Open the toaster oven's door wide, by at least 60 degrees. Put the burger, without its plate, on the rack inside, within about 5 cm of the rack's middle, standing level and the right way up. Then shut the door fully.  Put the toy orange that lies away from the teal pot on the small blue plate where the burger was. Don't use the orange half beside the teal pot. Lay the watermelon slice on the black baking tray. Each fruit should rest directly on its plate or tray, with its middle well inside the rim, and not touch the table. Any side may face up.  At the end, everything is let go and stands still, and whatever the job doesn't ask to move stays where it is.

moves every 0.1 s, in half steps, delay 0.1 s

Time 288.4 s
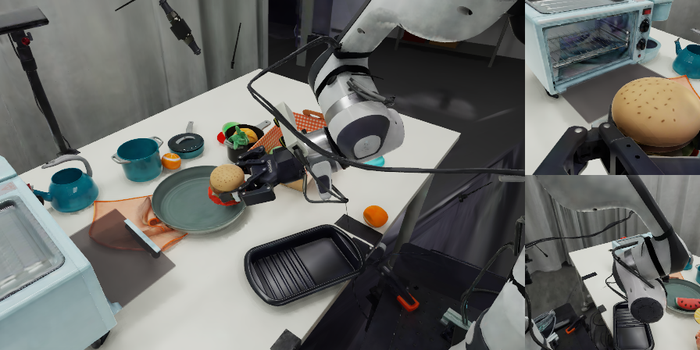C539 R477614384406534489487496599062e574497330

R410534493491462494490
R404538491491462494490
R408536493491462494490
R402540490491462494490
R401542490491462494490
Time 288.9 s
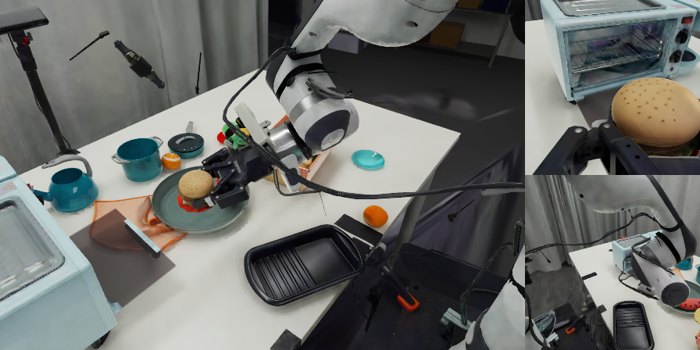C539 R462616380411534468465496594062e563502336

R399544489493462495490
R395546487493462495490
R395548487491464494490
R395550487492464493490
R419546493492472493490
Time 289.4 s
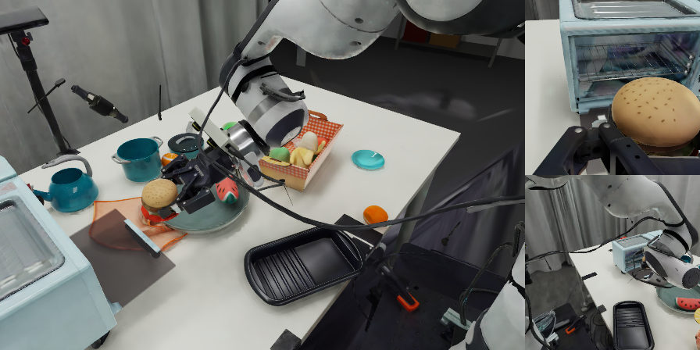C539 R445618375420534450446495584062e550510342

R419544491492476493490
R418544488492476493490
R417542486492476493490
R425540487494478493490
R437540485494482493490
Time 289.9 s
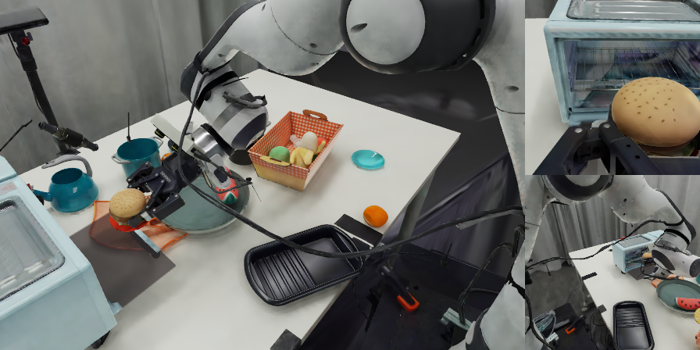C539 R431622371427534440435496576062e541520345

R448538485492486493490
R458534487492488493490
R466532488492490493490
R471528491494492493490
R477528493494492493490
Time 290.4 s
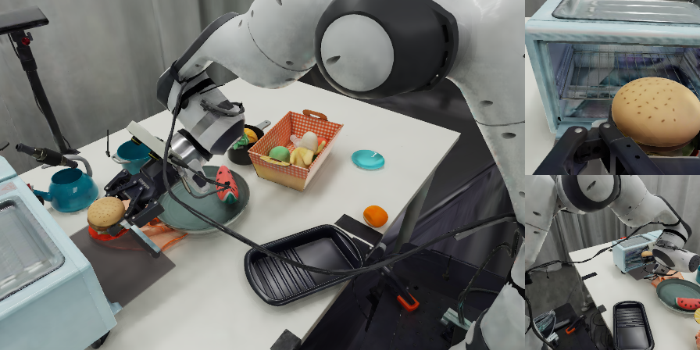C539 R422624368431534437431496573062e535525346

R479528494494492493490e484536519
R479528494493492491490
R479528494493494491490
R482528501495496491490
R487528505495498491490
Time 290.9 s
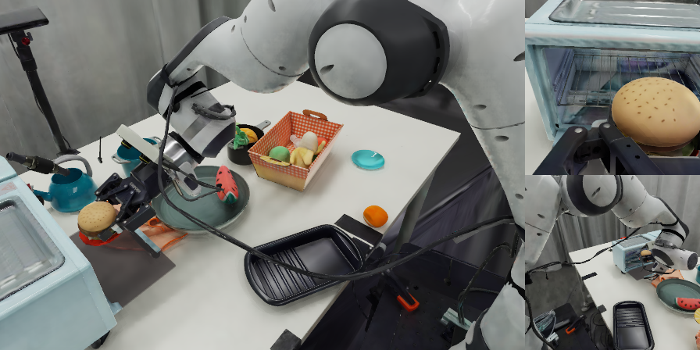C539 R419624365433534434429496571062e534527346

R492528510495498491490
R494528510497498492490
R494526509497498492490
R496526509497498492490
R494524509496498494490
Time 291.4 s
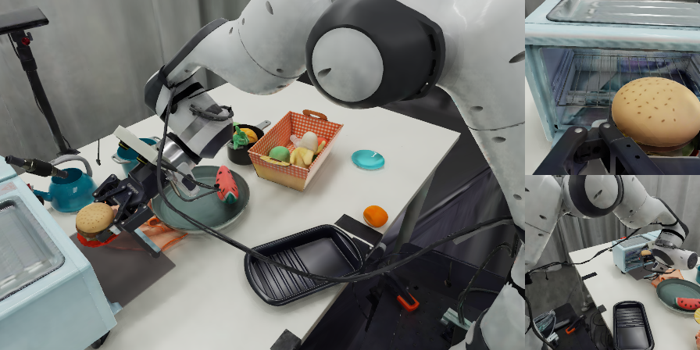C539 R418625365433534434429497570062e533529347

R495516507
R497508503
hold
R501494498
R502492496
